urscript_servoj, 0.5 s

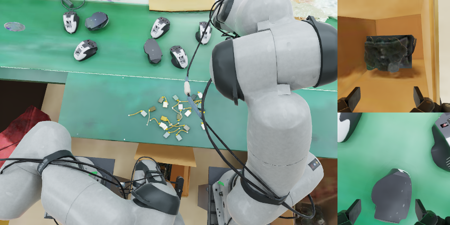R joints 37 31 -37 -120 30 140 -39, 573 -299 61, -2 2 -100, 33 -94 -2, 88. L joints -113 76 8 -127 -17 189 1, 23 9 -307, 25 16 -95, -96 12 -24, 89. Camera -28 -47 975, 31 2 -95, 8 -100 0
servoj([0.6498, 0.5329, -0.6403, -2.0896, 0.5172, 2.4441, -0.6893]) # right
rq_move(3) # right
servoj([-1.9724, 1.3273, 0.1382, -2.2193, -0.2948, 3.3050, 0.0185]) # left
rq_move(0) # left

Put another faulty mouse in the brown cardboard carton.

servoj([0.6073, 0.6081, -0.5797, -2.0864, 0.5710, 2.5291, -0.7237]) # right
rq_move(118) # right
servoj([-1.8585, 0.9851, 0.0735, -2.4887, -0.2178, 3.3188, 0.1442]) # left
